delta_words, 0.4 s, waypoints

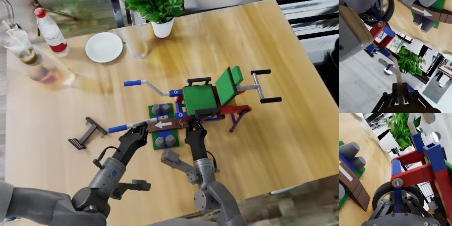R 73 803 352, -17 0 98, 49 -87 9, 11. L -77 698 292, 41 24 88, -78 59 21, 10. Camera 878, 0 90 43, 100 0 0

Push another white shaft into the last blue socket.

R left 1 tipaway 0 close 11 L right 15 down 2 away 7 tipaway 2 cw 4 tipleft 7 close 10
